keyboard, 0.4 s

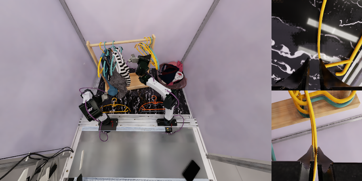R 114 472 632, 29 -20 94, 12 -96 -24, 5. L -379 889 366, 42 89 16, 36 -1 -93, 16. Camera 952, -1 86 52, 100 1 0

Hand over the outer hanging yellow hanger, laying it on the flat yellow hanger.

R> r10 x5
